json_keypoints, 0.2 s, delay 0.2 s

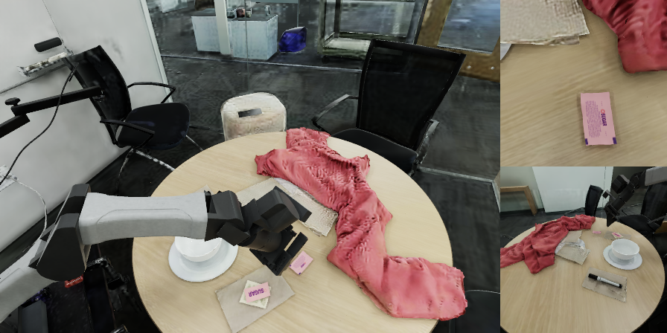R 568 -178 90, 59 10 -80, 11 -99 -5, 63. Camera 345 -495 689, 38 68 -63, 84 -54 -8
{"arm": {"points": [497.3, -189.9, 186.2, 563.5, -136.7, 92.0, 572.4, -218.7, 88.1]}}

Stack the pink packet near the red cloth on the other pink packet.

{"arm": {"points": [544.4, -201.9, 127.5, 633.4, -145.2, 57.0, 648.8, -226.2, 59.6]}}
